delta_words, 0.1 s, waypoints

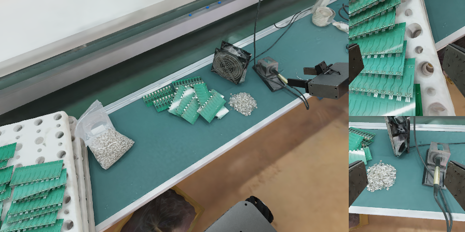R 437 603 510, -47 62 63, 81 1 59, 78. L -273 598 -7, -34 83 45, 93 35 6, 78. Camera 810, 0 86 50, 100 0 0

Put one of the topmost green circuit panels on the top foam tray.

R right 2 down 2 tipaway 0 L right 30 up 30 away 40 tipaway 1
